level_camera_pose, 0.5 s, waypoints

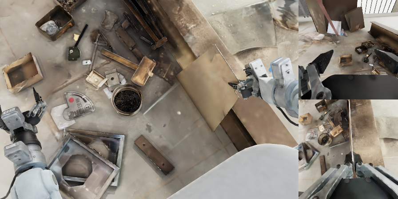R 257 908 328, -41 81 41, 85 17 50, 3. L -378 828 266, -38 28 88, 92 0 40, 101. Camera 1201, 0 96 29, 100 0 0
R564727332459581541585517550003 L406707316462528588592500540101

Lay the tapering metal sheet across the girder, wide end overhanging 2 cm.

R565721332460581542585516551000
